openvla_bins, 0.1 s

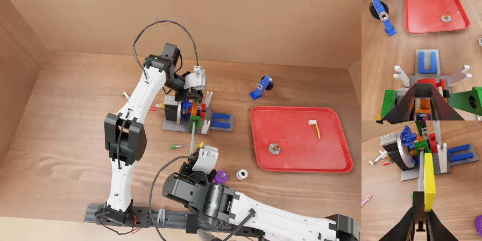R 43 123 677, -5 -47 88, 94 27 20, 14. L 70 -95 788, 76 34 56, -11 91 -40, 18. Camera 868, 2 -40 -92

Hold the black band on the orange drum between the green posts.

128 128 128 128 128 128 0 128 128 128 128 128 128 7
